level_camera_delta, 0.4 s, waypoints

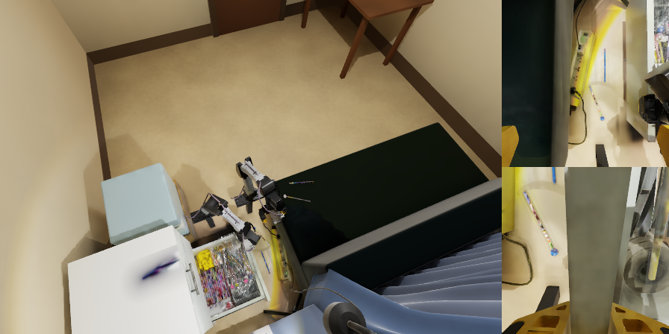R -35 1731 365, 1 100 2, -93 2 -37, 19. L 131 1414 413, 18 89 -43, -93 2 -37, 94. Camera 1914, 0 89 46, 100 0 0

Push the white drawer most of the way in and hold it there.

R464501487499500502481
